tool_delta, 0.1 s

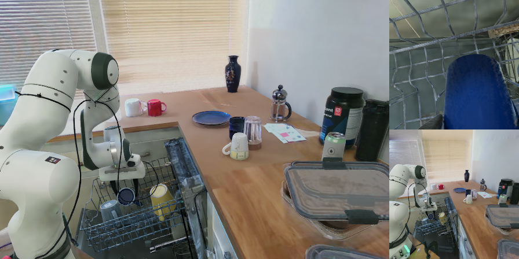R -333 741 1014, 6 100 0, 100 -6 2, 81. Camera 494, -1 38 92, 100 3 0

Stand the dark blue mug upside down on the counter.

R495497459500500500459
